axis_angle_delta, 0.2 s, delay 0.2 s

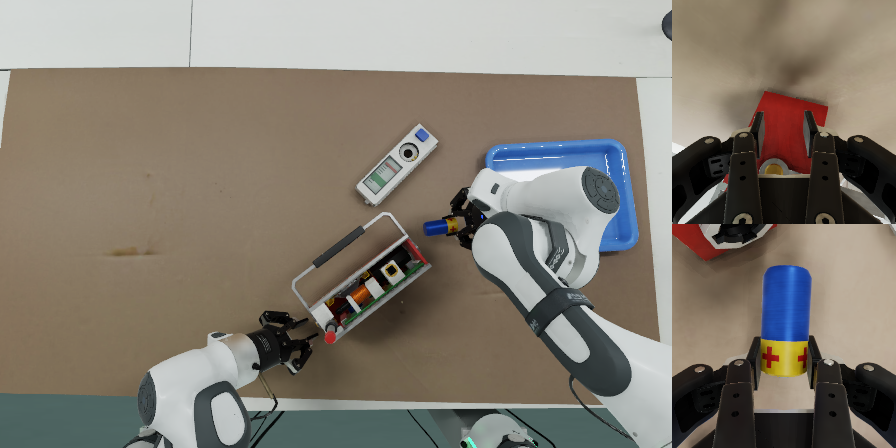R 529 -262 55, -5 32 -95, 98 20 1, 35. L 299 55 60, 15 -61 -78, 76 58 -30, 37. Camera 440 -9 867, 11 1 -99, 1 -100 0

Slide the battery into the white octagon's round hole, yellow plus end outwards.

right position: 0.0 1.8 -0.9; rotation: -0.07 0.02 1.00 18.3; gripper: 0.0
left position: 0.0 0.0 0.0; rotation: 0.46 -0.58 -0.67 0.1
